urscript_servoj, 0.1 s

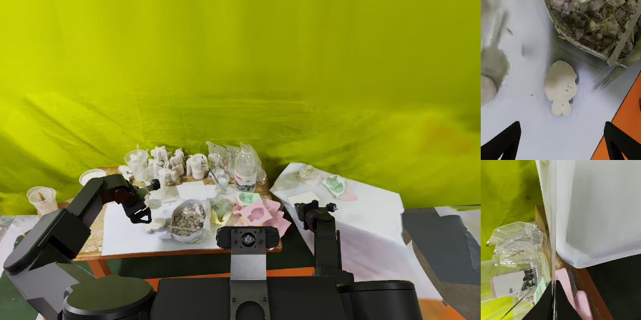R joints -21 5 -12 -68 -76 -18 38, 581 -243 50, 85 37 -38, -34 -16 -93, 1. L joints 48 -43 -48 62 54 -51 -63, 509 309 103, 16 -29 -94, -87 -49 0, 73. Camera -175 36 961, 74 -5 -67, -4 -100 3
servoj([-0.3688, 0.0891, -0.2018, -1.1955, -1.3324, -0.3126, 0.6705]) # right
rq_move(252) # right
servoj([0.8439, -0.7577, -0.8389, 1.0823, 0.9381, -0.8980, -1.0947]) # left
rq_move(68) # left

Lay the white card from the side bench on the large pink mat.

servoj([-0.3256, 0.0929, -0.2336, -1.2163, -1.3829, -0.2220, 0.7067]) # right
rq_move(255) # right
rq_move(65) # left
